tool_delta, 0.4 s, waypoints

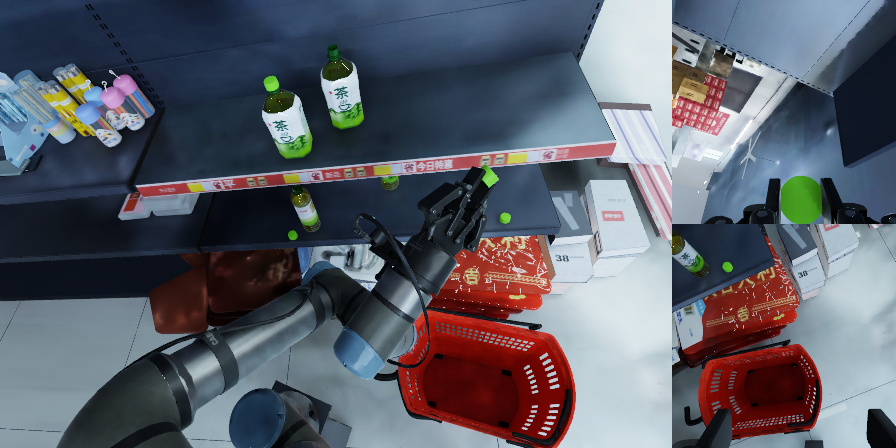R 415 530 168, 2 95 32, 90 12 -42, 88. L 123 449 330, 64 -31 71, -50 -86 8, 29. Camera 674, -17 83 53, 98 19 0

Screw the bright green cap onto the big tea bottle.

R518395476514450530500 L500500499500500500471
